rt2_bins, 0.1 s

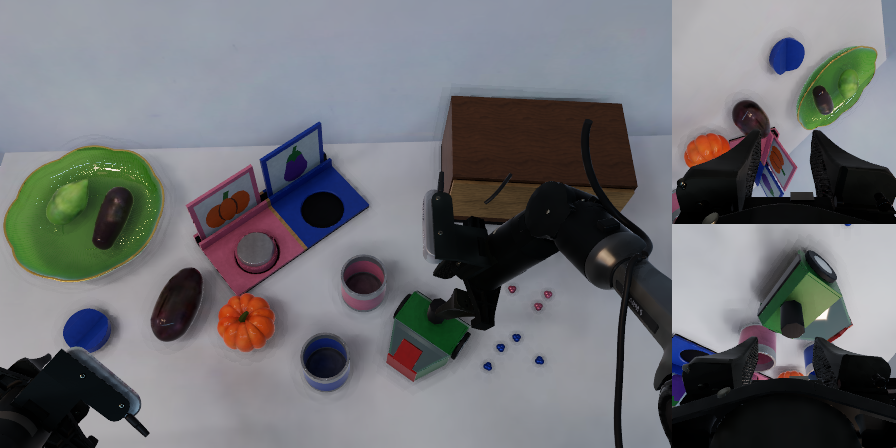R 320 -128 114, 1 45 -90, -100 5 2, 50. L 192 320 193, 64 12 -76, 51 68 53, 38. Camera 3 2 855, 49 1 -87, -1 -100 -2

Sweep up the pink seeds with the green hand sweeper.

0 127 129 127 130 126 134 123 128 128 128 128 128 128 159
